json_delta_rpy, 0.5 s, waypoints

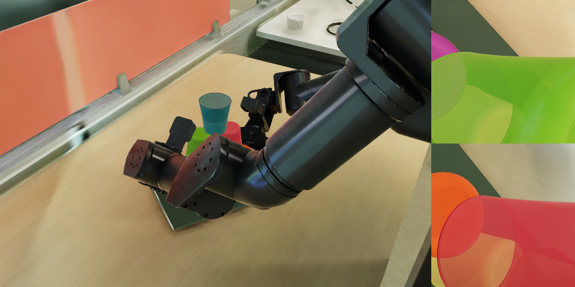R 382 -96 36, -7 80 -60, 100 7 -2, 75. L 474 17 36, 6 -66 -75, -100 -7 -2, 74. Camera -24 696 762, 42 -69 -58, -85 -52 0

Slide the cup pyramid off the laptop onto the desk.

{"right": {"position": {"x": 5.6, "y": 7.0, "z": 9.0}, "rotation": {"roll": 0.7, "pitch": -0.8, "yaw": -0.1}, "grip": 0.55}, "left": {"position": {"x": -3.1, "y": -12.3, "z": 9.1}, "rotation": {"roll": -0.5, "pitch": 0.2, "yaw": -1.1}, "grip": 0.55}}
